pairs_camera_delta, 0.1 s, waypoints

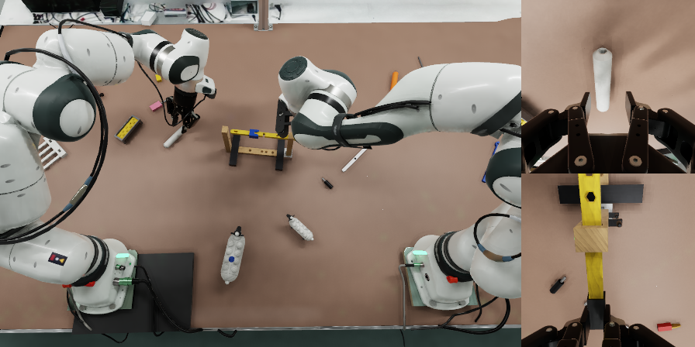R 186 -111 1003, 32 36 87, 10 -93 35, 18. L -296 -169 1130, -32 67 67, 78 59 -21, 44. Camera 1055, 0 -34 -94

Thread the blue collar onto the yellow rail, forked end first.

R: position x=-1 y=+1 z=+0 rotation rx=-0.1 ry=-0.1 rz=-0.5 grip=-18 | L: position x=-1 y=-5 z=+2 rotation rx=+0.1 ry=+1.2 rz=+1.3 grip=-1
